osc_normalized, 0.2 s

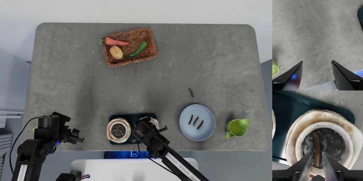R 234 -69 82, 16 6 -99, 33 -95 0, 16. L 251 280 144, 16 -7 -98, -35 -94 0, 44. Camera 303 -6 853, 18 -1 -98, -1 -100 1

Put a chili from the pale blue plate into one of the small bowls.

[0.010, -0.169, 0.069, 0.003, -0.002, -0.111, 0.46, 0.000, 0.000, 0.000, 0.000, 0.000, 0.000, -0.02]
